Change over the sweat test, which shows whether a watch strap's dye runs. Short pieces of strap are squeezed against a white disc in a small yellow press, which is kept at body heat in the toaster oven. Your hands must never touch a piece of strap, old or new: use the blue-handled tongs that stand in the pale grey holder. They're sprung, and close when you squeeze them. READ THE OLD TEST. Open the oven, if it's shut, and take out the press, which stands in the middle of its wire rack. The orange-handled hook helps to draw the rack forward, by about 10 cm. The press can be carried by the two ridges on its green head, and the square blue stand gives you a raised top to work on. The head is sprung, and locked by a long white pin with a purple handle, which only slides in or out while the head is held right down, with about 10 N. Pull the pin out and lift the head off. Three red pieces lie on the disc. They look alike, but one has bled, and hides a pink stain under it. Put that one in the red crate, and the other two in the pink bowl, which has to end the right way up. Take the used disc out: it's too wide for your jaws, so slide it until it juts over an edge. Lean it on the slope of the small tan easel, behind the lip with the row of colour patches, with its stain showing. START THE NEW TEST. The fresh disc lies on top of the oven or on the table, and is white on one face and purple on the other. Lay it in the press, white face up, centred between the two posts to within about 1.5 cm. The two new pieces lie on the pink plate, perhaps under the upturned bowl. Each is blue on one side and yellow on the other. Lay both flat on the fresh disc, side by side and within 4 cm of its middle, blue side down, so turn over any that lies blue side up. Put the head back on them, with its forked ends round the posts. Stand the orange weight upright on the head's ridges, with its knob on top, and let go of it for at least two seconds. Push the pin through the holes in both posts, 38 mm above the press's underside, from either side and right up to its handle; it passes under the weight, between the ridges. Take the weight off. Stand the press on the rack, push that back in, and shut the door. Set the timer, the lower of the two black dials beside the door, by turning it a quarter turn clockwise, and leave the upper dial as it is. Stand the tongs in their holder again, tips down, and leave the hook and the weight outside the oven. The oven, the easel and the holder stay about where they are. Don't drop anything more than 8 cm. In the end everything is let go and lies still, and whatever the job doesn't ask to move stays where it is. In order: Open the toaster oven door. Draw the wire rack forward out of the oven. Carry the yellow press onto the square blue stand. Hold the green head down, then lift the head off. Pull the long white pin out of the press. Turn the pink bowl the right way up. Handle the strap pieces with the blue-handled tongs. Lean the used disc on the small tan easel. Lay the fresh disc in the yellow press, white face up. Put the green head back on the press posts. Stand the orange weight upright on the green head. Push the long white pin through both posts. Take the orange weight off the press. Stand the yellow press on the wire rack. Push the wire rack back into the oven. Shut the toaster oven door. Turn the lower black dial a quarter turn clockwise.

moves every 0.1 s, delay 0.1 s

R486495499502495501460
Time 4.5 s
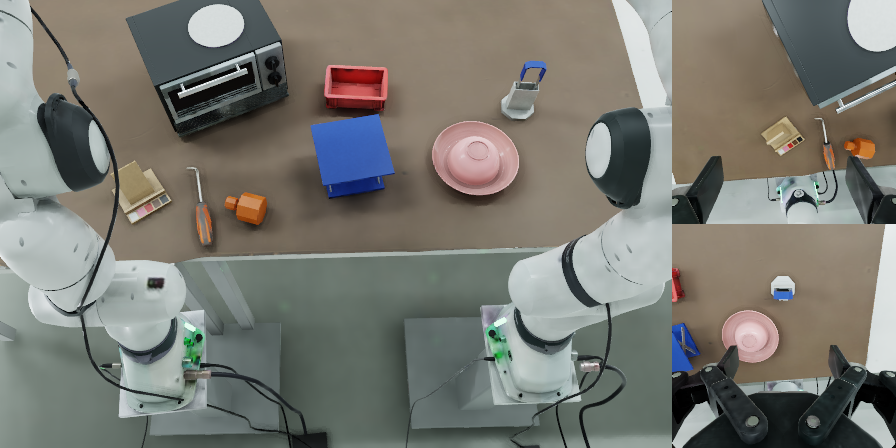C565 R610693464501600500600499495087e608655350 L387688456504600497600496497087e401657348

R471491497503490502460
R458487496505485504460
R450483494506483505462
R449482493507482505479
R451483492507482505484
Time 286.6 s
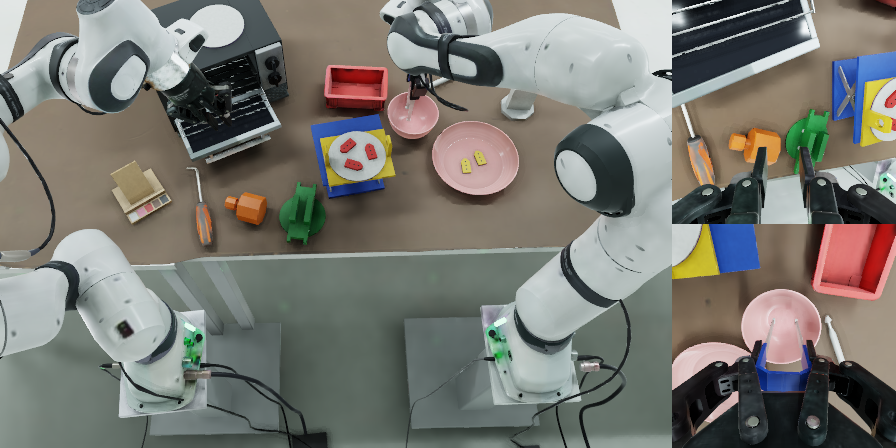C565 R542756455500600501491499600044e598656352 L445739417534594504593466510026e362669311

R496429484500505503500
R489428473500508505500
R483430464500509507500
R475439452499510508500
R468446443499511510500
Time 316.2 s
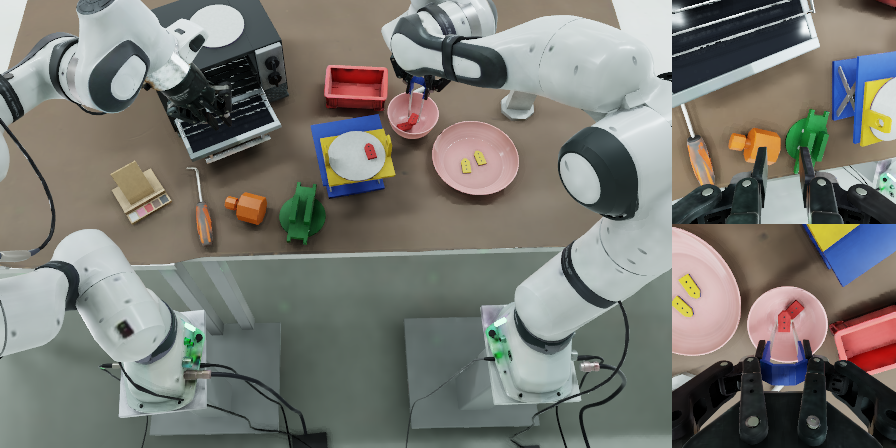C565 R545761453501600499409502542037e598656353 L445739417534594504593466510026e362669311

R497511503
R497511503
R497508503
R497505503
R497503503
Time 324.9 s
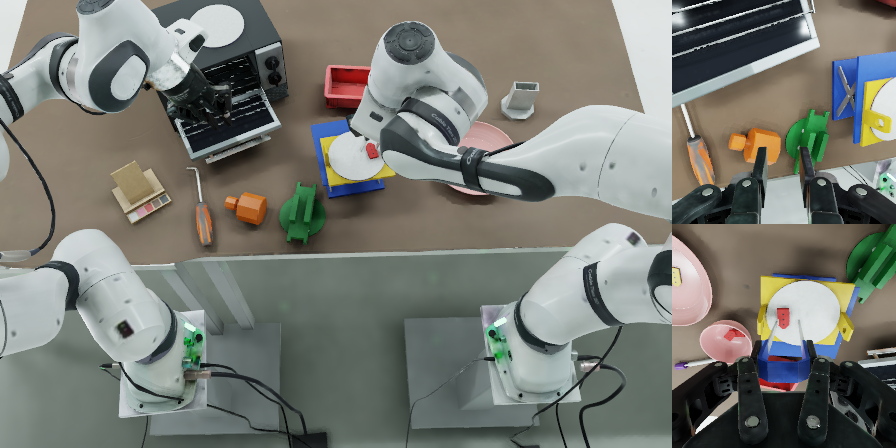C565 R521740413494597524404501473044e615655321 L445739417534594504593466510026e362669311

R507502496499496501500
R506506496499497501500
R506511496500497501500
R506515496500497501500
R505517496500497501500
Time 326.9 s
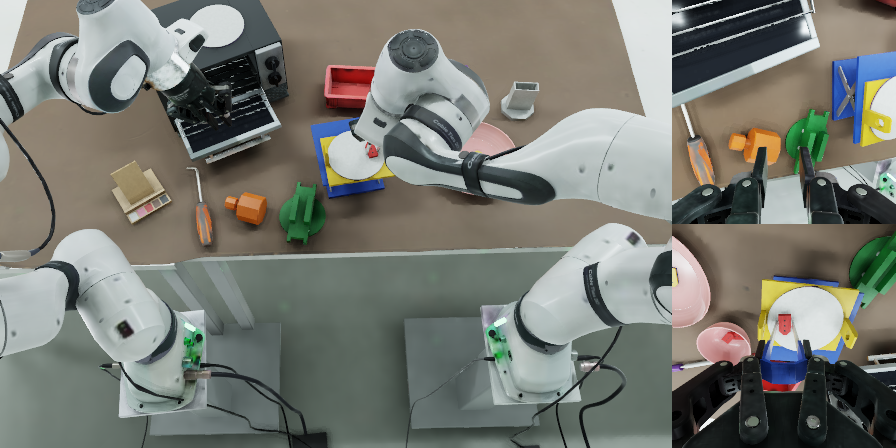C565 R522743413493597524404501471038e616656320 L445739417534594504593466510026e362669311

R503485497
R503474497
R503463497
R503454497e513502497
R502449497e513502498
R502460497
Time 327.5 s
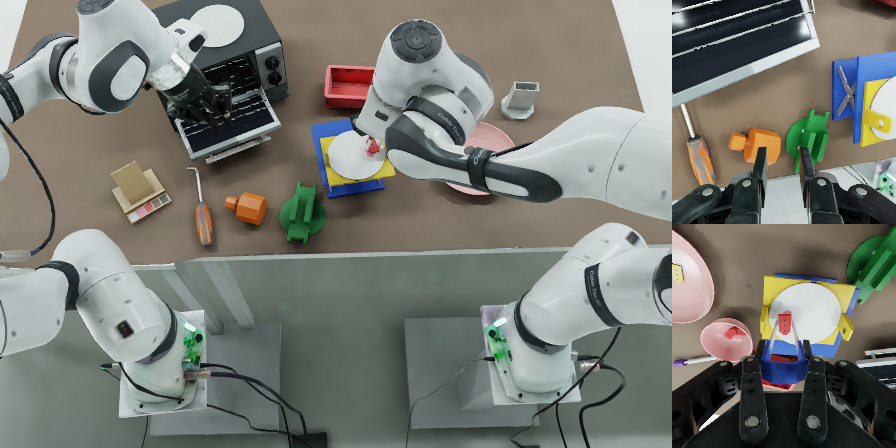C565 R522737413493597524404500471038e618656320 L445739417534594504593466510026e362669311

R503472499
R503483500
R504488500
R504489500
R504489500
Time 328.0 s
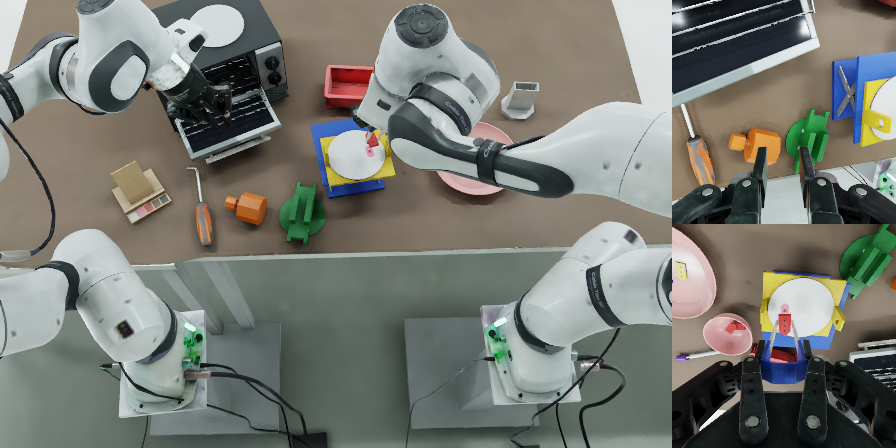C565 R522731412492597523404499471038e620656320 L445739417534594504593466510026e362669311

R503489500
R502491500
R502495500
R501498500
hold
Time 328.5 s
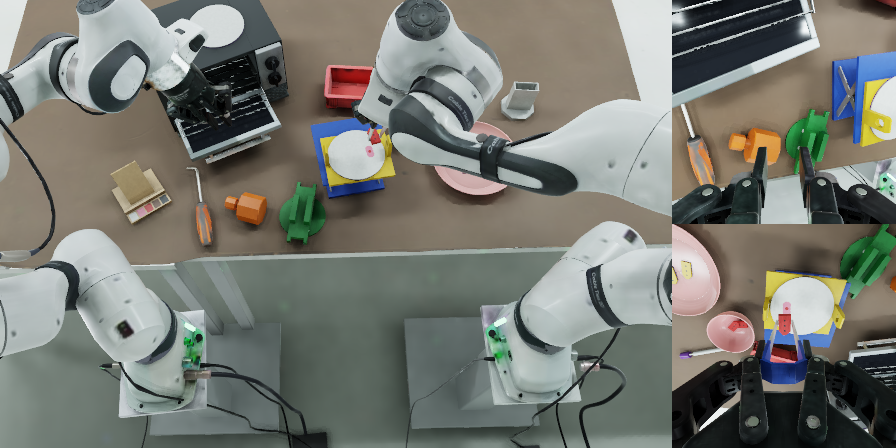C565 R523728412493597523404500471038e620656320 L445739417534594504593466510026e362669311

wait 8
R498500514498504500490
R496499529496508501490
R494498543495512501490
R491498539495511501490
R487501544494512501490
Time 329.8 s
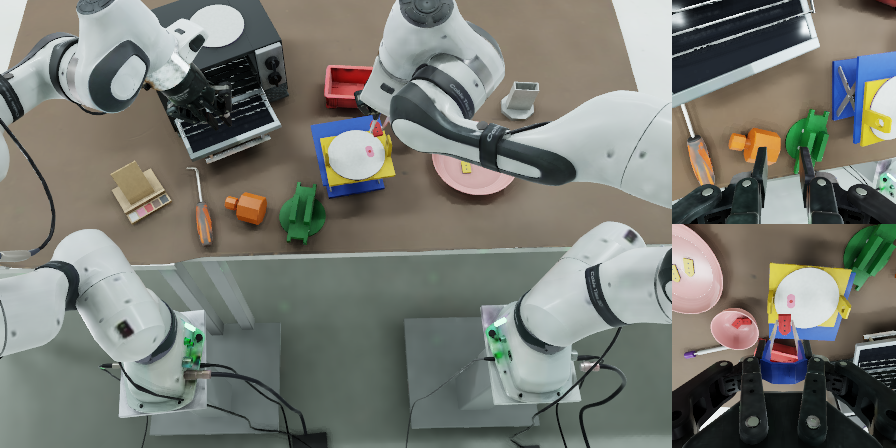C565 R524727419493597522403498476038e617655323 L445739417534594504593466510026e362669311

R485504546493513501490
R484504551493515501490
R486503540494512501490
R484505541493513501490
R484506543493514502490
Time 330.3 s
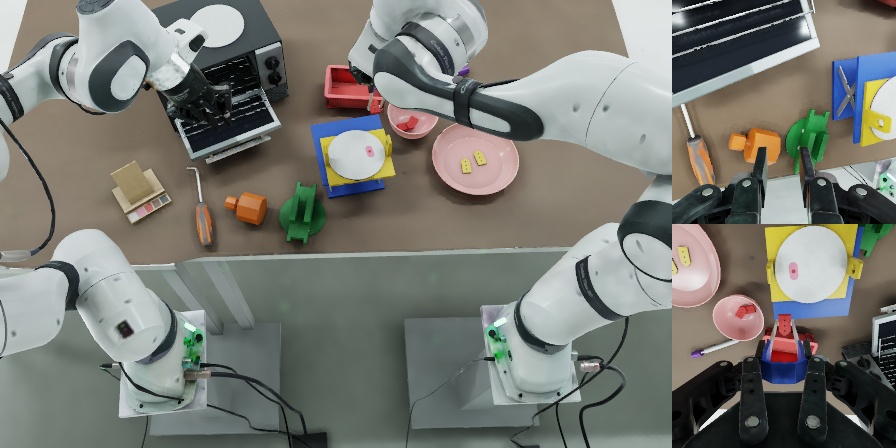C565 R522728433496598518401498488038e608654334 L445739417534594504593466510026e362669311

R483507548492516502490
R485506538493513502490
R483510540493513503490
R482512542492514503490
R481513546492516503490
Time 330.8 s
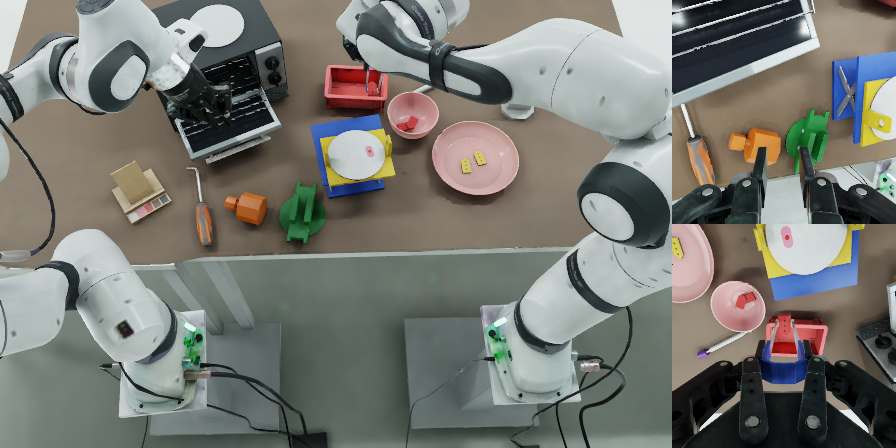C565 R520729446499599515400499501038e600655345 L445739417534594504593466510026e362669311

R483511536493512504490
R481515538492513504490
R481519539492514504490
R482521544492516503490
R483518535493513503490
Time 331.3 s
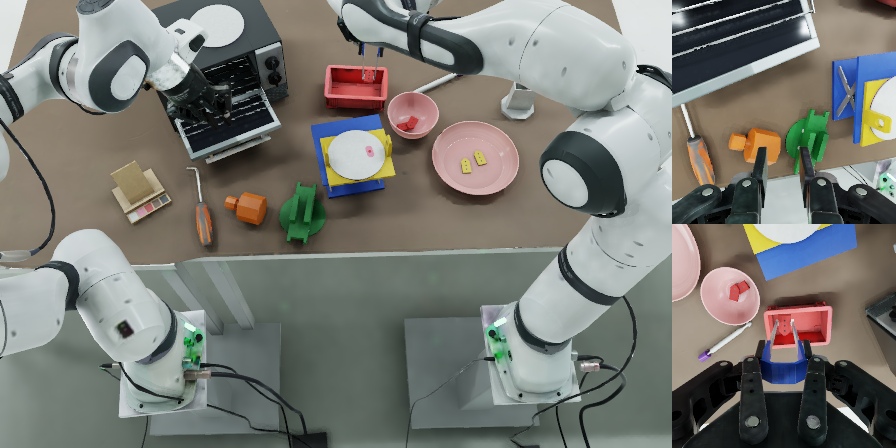C565 R518734460501599510401499517038e591659357 L445739417534594504593466510026e362669311

R482524534492513504490
R482529533492514504490
R483534536492516504490
R484527529493513504490
R485534524494511504490
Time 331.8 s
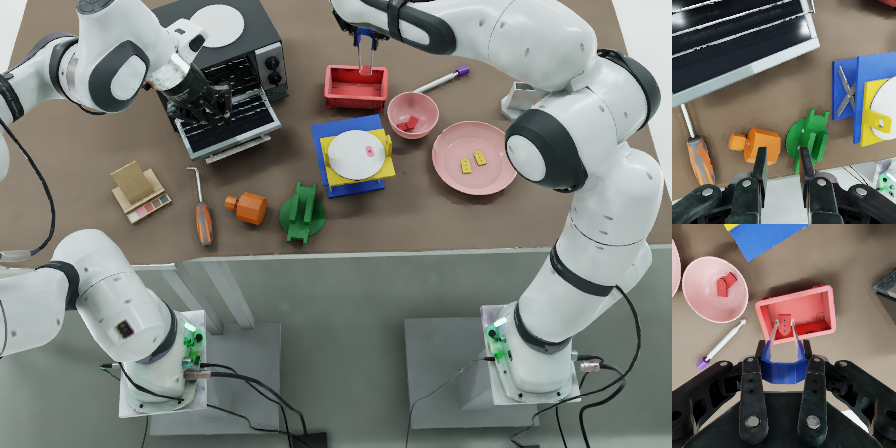C565 R516741470503600506404501529038e584664368 L445739417534594504593466510026e362669311

R485537518494510504490
R487532512495508504490
R487532510496506504490
R487530509497505505490
R488529508498505505490
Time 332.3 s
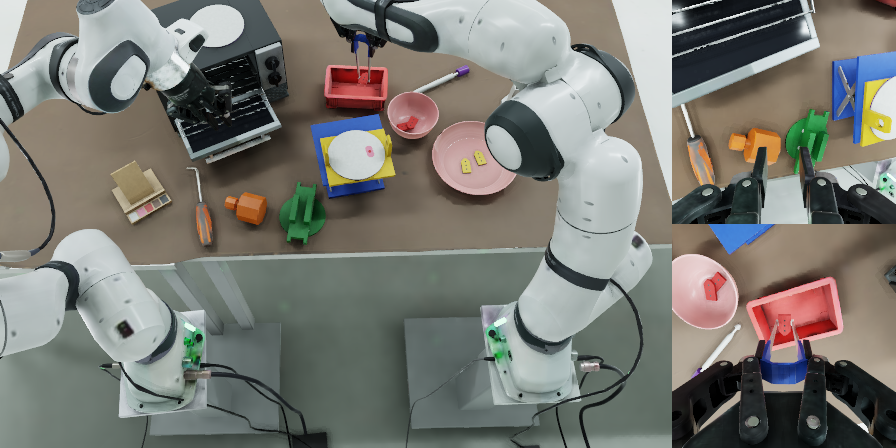C565 R515753474505600501406504535038e579670375 L445739417534594504593466510026e362669311

R489523506498505506490
R490522505498504506490
R491521503498504506490
R491520502498504505490
R492521502498504505490
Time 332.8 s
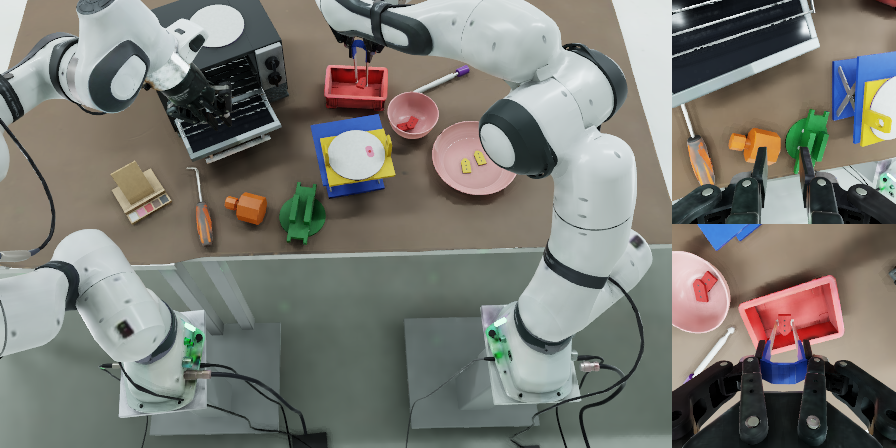C565 R514757475505600501407504536038e578671376 L445739417534594504593466510026e362669311

R492521502499504505490
R492521502499504505490
R492521502499504505490
R492517501498504505490
R492514501498504505490
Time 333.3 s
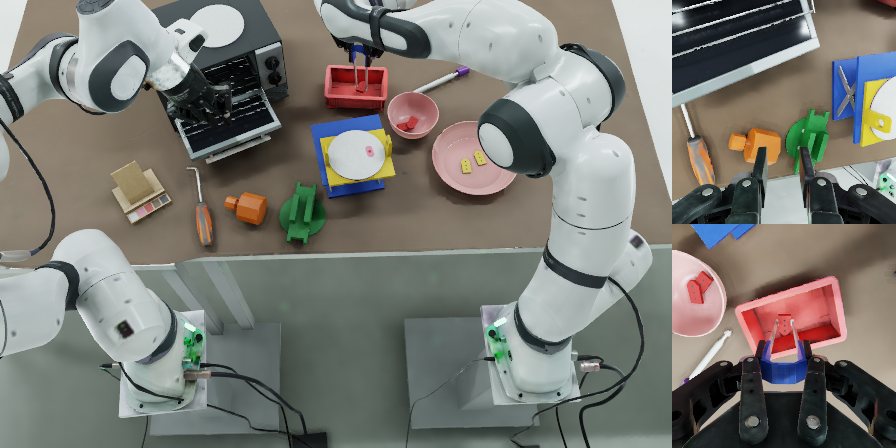C565 R514762475505600502407504535038e578672377 L445739417534594504593466510026e362669311

R492512502498504505490
R492511502498504505514
R492511502498504505506
R492511502498504505506
R493510502499504504500
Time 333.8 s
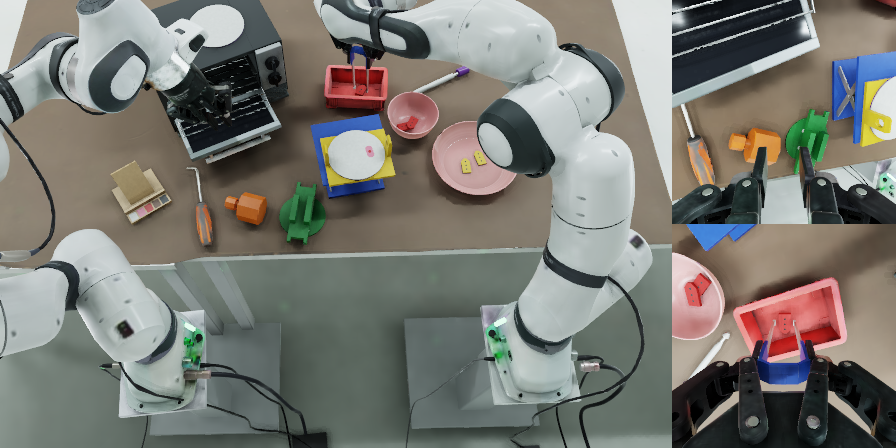C565 R513762475503600501407503536044e578672377 L445739417534594504593466510026e362669311

R496507502499503503500
R497503500
R498500499
R498498499
R498497499
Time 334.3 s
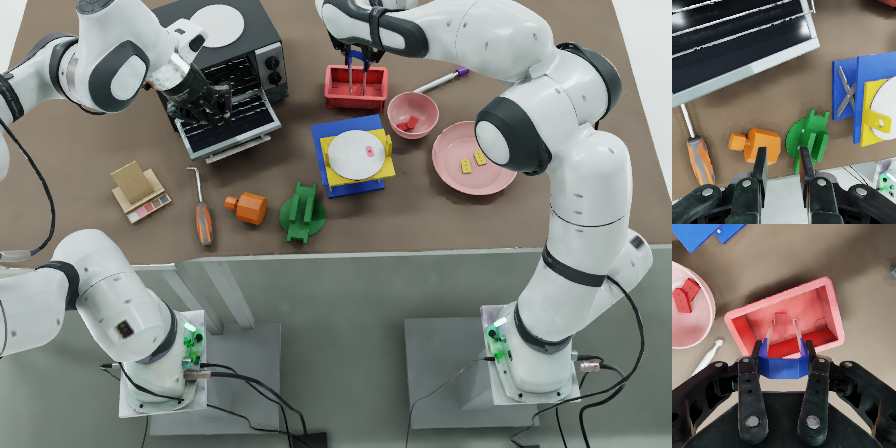C565 R512765476500600499408501539044e577673378 L445739417534594504593466510026e362669311

R499497499
R500497499
R501497500
R501497500
R501497500
R501498500
R500498500
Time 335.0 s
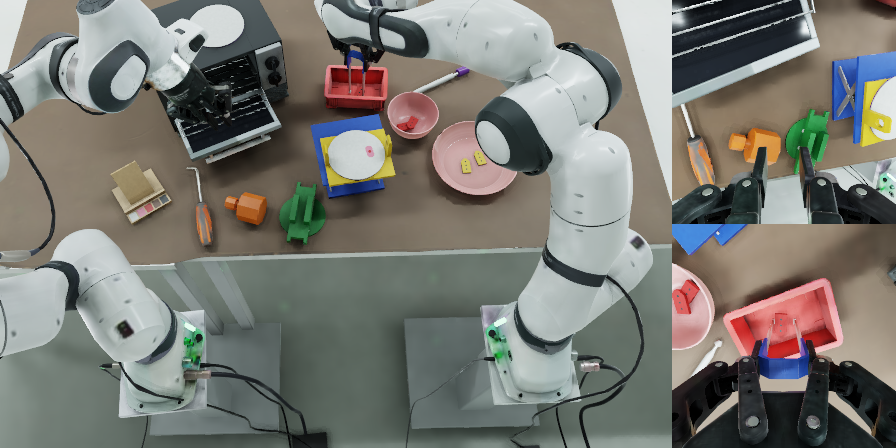C565 R512765476500600499408500539044e578673378 L445739417534594504593466510026e362669311

hold
hold
hold
hold
R501485499 L511499497505505502540
R501470499 L522498494510510504540
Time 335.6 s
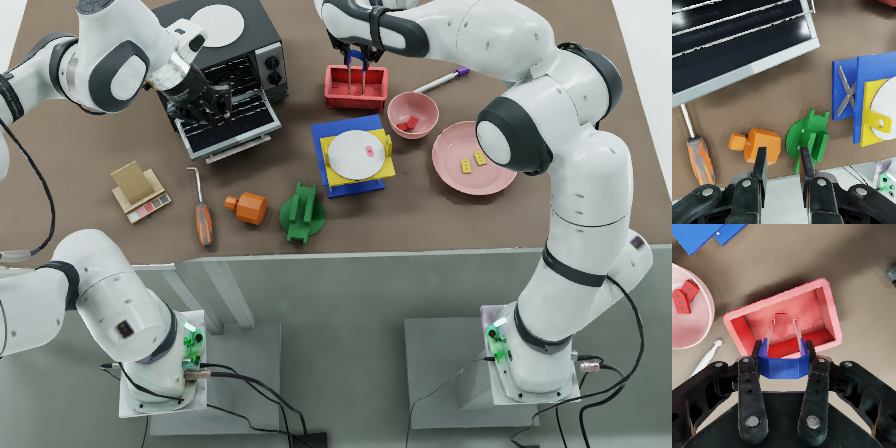C565 R512764476500600500408500539044e578672378 L445739417534594504593466509028e362669311

R501468499 L524498494511510505540
R502461498 L530500491513513506538
R503458498500502499500 L532502490515514506526
R503467498 L527503492513512505514
R505465496499509499500 L529505490513514506500
